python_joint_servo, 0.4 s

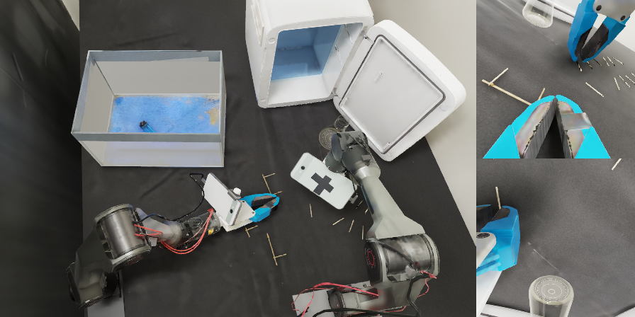R joints -7 99 -70 1 67 4, 315 -281 17, -1 -1 -100, 59 80 -2, 13. L joints 15 119 -36 1 -56 111, 261 -132 19, 47 -80 -38, -69 -60 40, 0. Camera 20 -30 968, 36 1 -93, 7 -100 1
right.servo_j([-0.123, 1.736, -1.221, 0.009, 1.164, 0.074])
right.gripper.move(0.013)
left.servo_j([0.254, 2.077, -0.620, 0.023, -0.986, 1.929])
left.gripper.move(0.000)

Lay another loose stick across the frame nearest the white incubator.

right.servo_j([-0.126, 1.745, -1.213, 0.008, 1.142, 0.071])
right.gripper.move(0.014)
